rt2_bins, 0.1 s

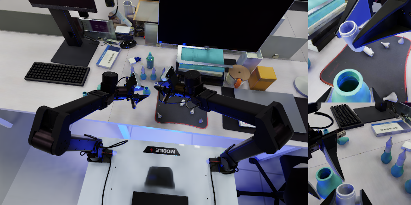R 298 40 184, 36 88 -31, 92 -39 -5, 23. L 279 93 146, 31 -89 -32, -94 -33 1, 38. Camera -156 32 819, 49 2 -87, 7 -100 1

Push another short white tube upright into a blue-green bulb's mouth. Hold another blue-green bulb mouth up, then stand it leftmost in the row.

0 126 130 132 134 120 138 255 128 128 128 128 128 128 255
